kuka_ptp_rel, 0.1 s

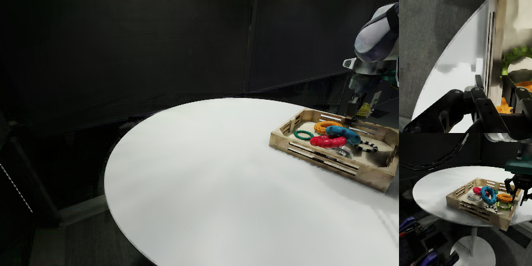R joints 1 23 -22 -115 11 137 -41, 568 -213 46, 1 0 -100, -24 97 -1, 29. Camera 287 553 369, 77 -41 -49, -49 -87 -4

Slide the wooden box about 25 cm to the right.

PTP_REL {A1 0.14, A2 -0.02, A3 -0.11, A4 -0.09, A5 -0.08, A6 0.23, A7 0.01}
GRIP(40.1)
